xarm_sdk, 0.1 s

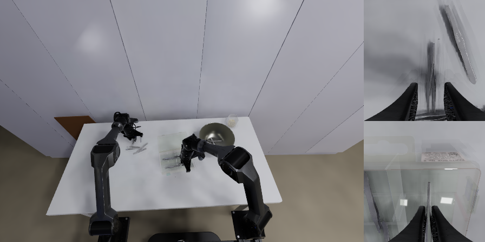R 304 -21 34, -3 16 -99, -99 -13 1, 6. L 489 301 27, 0 1 -100, -26 -97 -1, 25. Camera -85 -7 913, 62 -1 -78, -4 -100 -1
right.set_servo_cartesian([304.0, -20.5, 33.8, 179.3, 9.1, -82.5])
right.set_gripper_position(52)
left.set_servo_cartesian([489.5, 301.3, 27.2, -179.3, 0.3, -15.0])
left.set_gripper_position(216)

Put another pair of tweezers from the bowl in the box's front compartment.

right.set_servo_cartesian([300.5, -23.2, 22.0, 178.7, 8.7, -82.3])
right.set_gripper_position(0)
left.set_servo_cartesian([490.7, 299.6, 22.3, -179.4, 0.5, -15.0])
left.set_gripper_position(218)
